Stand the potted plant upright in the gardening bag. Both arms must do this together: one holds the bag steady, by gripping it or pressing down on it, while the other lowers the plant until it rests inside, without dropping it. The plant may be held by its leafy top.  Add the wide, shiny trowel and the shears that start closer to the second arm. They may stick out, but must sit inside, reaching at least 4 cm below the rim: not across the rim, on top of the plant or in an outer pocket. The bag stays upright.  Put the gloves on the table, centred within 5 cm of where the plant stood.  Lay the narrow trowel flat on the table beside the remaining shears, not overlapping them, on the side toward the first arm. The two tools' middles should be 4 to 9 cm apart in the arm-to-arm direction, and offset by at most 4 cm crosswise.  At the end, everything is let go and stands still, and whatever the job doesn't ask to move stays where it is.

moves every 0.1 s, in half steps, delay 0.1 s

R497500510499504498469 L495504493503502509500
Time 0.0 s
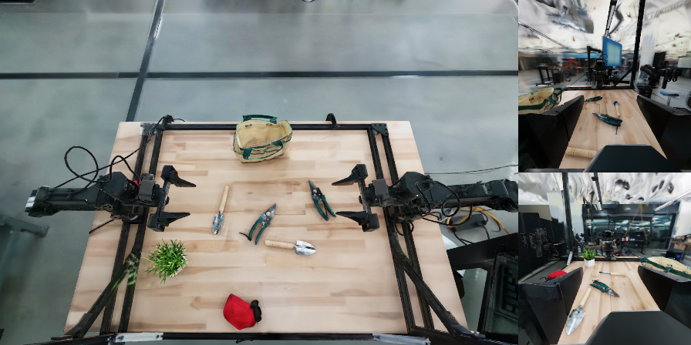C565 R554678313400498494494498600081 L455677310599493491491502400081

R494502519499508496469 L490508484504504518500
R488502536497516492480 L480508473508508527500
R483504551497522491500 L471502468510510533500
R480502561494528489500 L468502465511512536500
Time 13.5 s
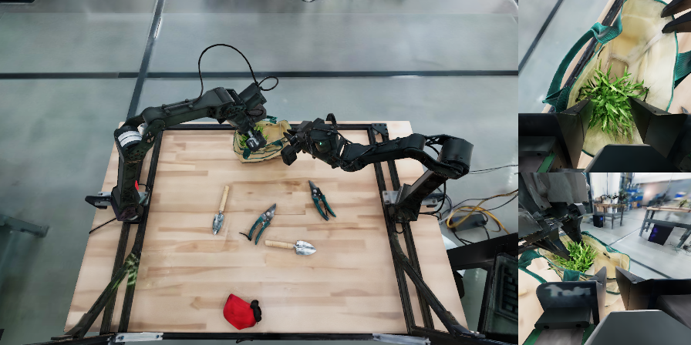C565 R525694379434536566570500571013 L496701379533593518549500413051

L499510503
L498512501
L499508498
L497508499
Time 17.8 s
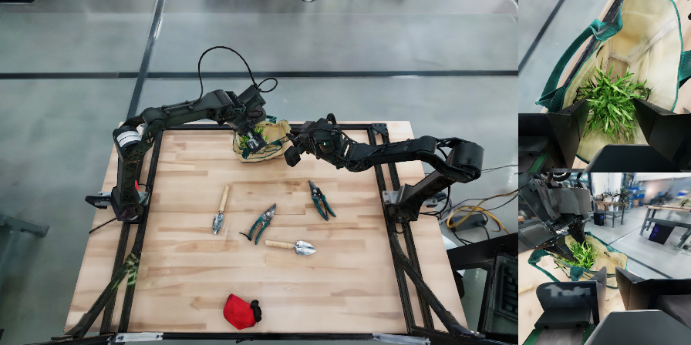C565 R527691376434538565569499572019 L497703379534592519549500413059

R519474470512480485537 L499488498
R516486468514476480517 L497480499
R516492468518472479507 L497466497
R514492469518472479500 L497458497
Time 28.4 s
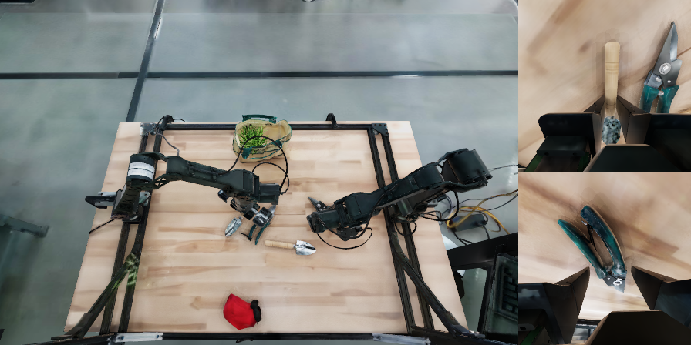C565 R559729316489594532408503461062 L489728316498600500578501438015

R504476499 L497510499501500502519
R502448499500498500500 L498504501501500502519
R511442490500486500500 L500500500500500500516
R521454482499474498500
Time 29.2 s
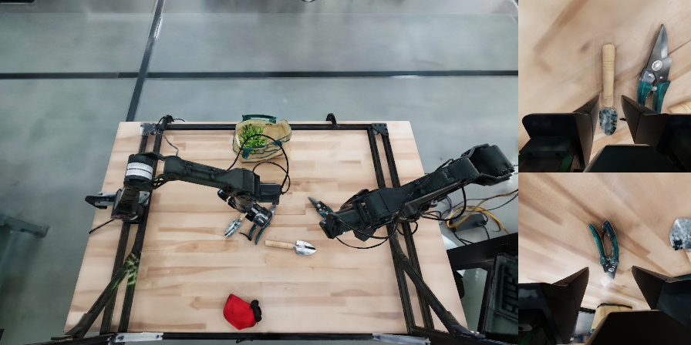C565 R564715310482594529420502440063 L489723315498600500577501437038

R517478483499478498500 L503460444499518496536
R514484486500484500500 L505464443498520494517
R509488490500488500500 L504468437498520494506
R508492493500490500500 L504474437500520494500
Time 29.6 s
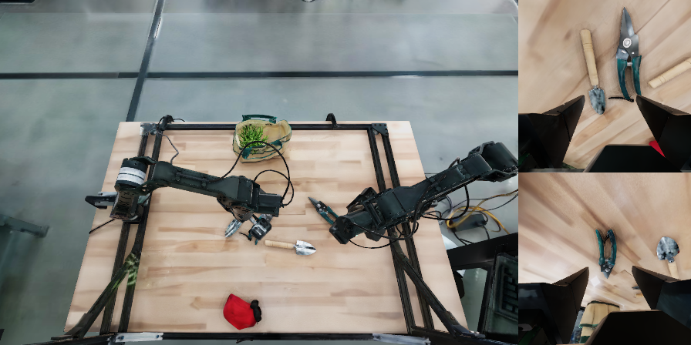C565 R567711307478594525429502430063 L490715303501600499569498428079

R503494497 L504478435500520496500
R502498499 L505482432498522494500
L505484432498520494500
L503490433499520496500
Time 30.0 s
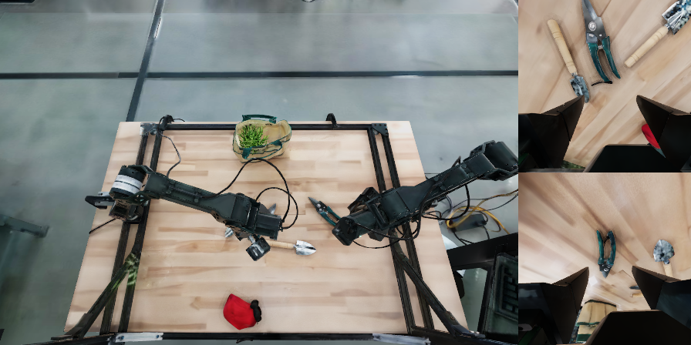C565 R568710307477594525431502427063 L491711290505600497557495418079

L503494428499520496500
L504496430499520496500
L506496430500520494500
L505496428500520494500
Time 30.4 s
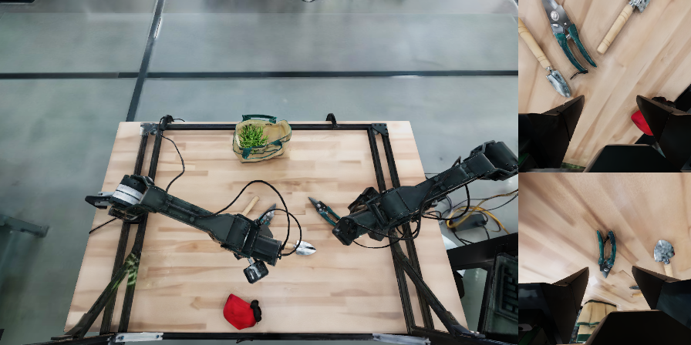C565 R568710307477594525431502427063 L492709276508600495546492411079

L503496428499520496500
L503498428499520496500
L505498428498520494500
L506496430500520494500
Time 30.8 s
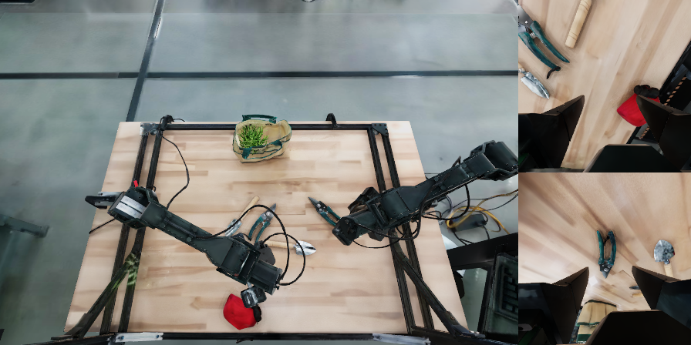C565 R568710307477594525431502427063 L493709262511599493533490406079

L503498433500520496500
L502498442499516496500
L504500452499514496500
L503500463499510498500
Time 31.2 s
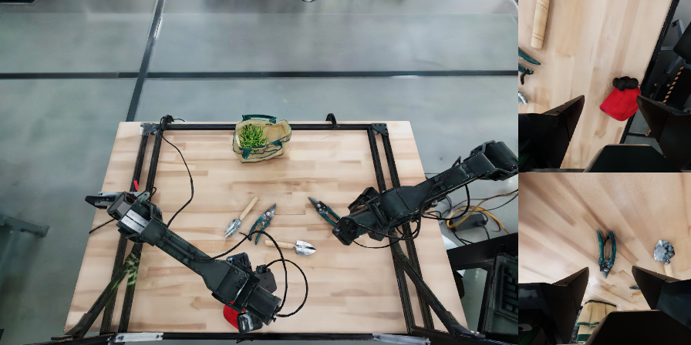C565 R568710307477594525431502427063 L494708249513599491521488403079

L502500470499510498500
L501500480
L501500487500504500500
L501500487500504500500
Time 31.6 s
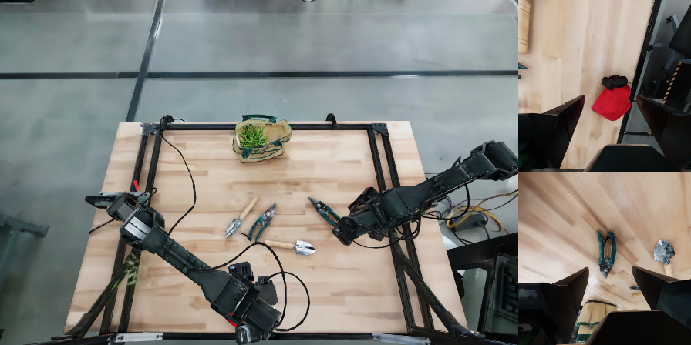C565 R568710307477594525431502427063 L494708243514598490515488402079

L501500485
L500500487502504499500
L500500489
L499502492500502500500
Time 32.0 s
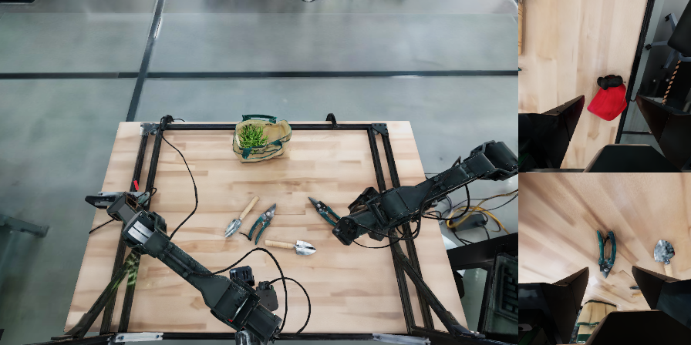C565 R568710307477594525431502427063 L494708240514598489513488402079

L499500492499504498500
L499500492
L500500494
hold
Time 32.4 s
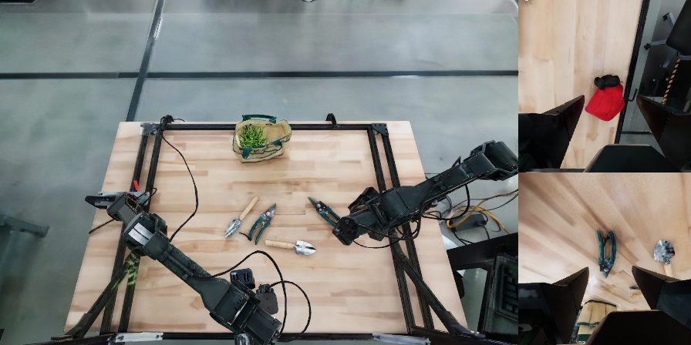C565 R568710307477594525431502427063 L495708239515598489511487401079

hold
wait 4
R502518499 L504520494
R504534500 L510540486
R504556500 L508558486
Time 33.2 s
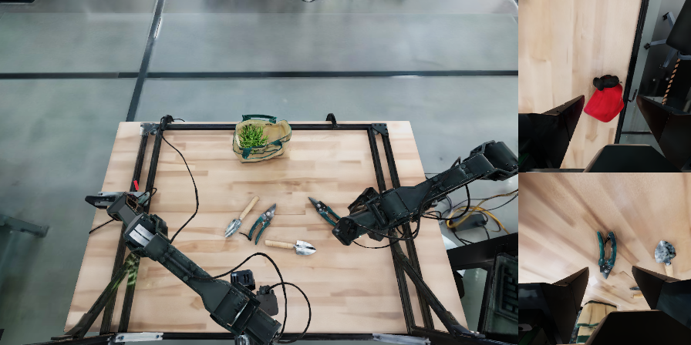C565 R568712307477594525431502427063 L495711238514598489510487401079

R503570501502502499500 L505560490
R502552499 L503542497
R500536500 L500528500
R502538499 L499522498
